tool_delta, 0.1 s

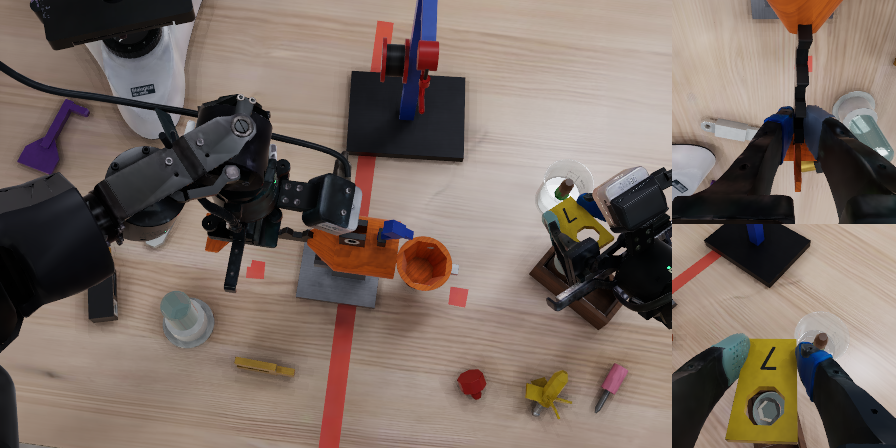R 222 798 277, -44 57 70, 85 0 53, 33. L -77 802 262, 1 100 0, -15 0 -99, 6. Camera 910, 0 95 32, 100 0 0

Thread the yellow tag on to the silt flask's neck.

R501512501480492521467 L500500500500500500494
